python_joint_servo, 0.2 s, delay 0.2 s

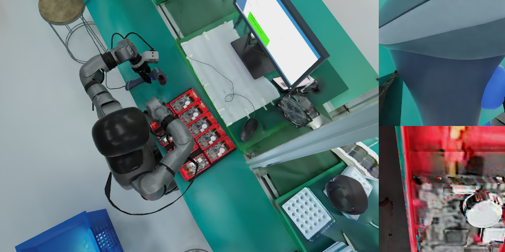R joints -96 11 92 15 -7 7 71, 139 126 25, 1 -1 -100, -16 99 -1, 77. L joints 14 81 29 -6 -36 70 -69, 181 296 83, 21 -47 -86, -32 -86 39, 53. Camera 119 -185 1114, 11 20 -97, 88 -47 0
right.servo_j([-1.681, 0.199, 1.610, 0.261, -0.129, 0.117, 1.236])
right.gripper.move(0.077)
left.servo_j([0.248, 1.409, 0.506, -0.107, -0.637, 1.224, -1.198])
left.gripper.move(0.053)

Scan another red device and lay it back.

right.servo_j([-1.732, -0.090, 1.513, -0.199, -0.081, 0.340, 1.327])
left.gripper.move(0.012)
